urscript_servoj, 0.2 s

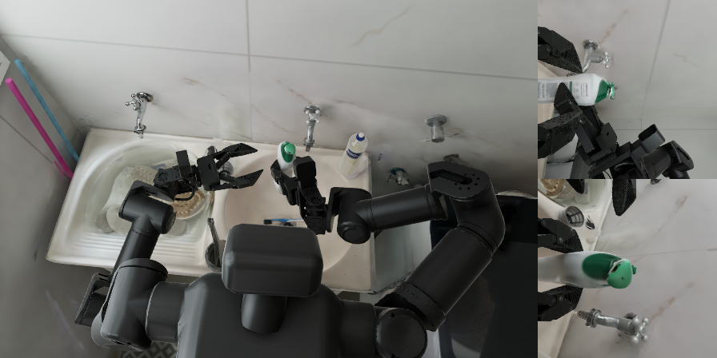R joints 80 -139 -45 -132 -94 -23 -61, 460 -20 232, 80 34 -50, 39 -92 -1, 39. L joints 4 27 -3 -118 27 12 -54, 423 47 293, 35 -94 3, -93 -35 -3, 58. Camera -47 -2 1267, 40 2 -92, 9 -100 2
servoj([1.3913, -2.4344, -0.7919, -2.3109, -1.6345, -0.3965, -1.0612]) # right
rq_move(150) # right
servoj([0.0757, 0.4662, -0.0579, -2.0525, 0.4637, 0.2123, -0.9392]) # left
rq_move(99) # left

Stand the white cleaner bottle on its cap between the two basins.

rq_move(199) # right
servoj([0.0884, 0.4368, -0.0782, -1.9516, 0.4399, 0.1154, -0.9727]) # left
rq_move(77) # left
